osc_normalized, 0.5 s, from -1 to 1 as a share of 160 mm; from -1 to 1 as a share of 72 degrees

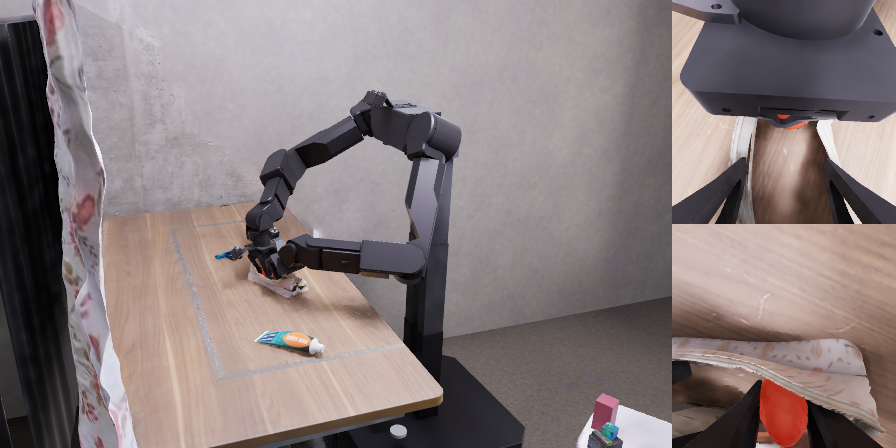R 568 3 24, -5 15 -99, 38 -91 -16, 32. L 542 60 46, 23 -66 -72, -92 -39 7, 60. Base. Camera 948 1654 799, -33 -88 -34, -94 35 0

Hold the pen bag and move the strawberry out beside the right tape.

[-0.041, -0.027, 0.044, -0.011, 0.021, 0.001, 0.45, -0.001, -0.001, 0.002, 0.000, 0.000, 0.000, -0.22, 0.000, 0.000, 0.000]
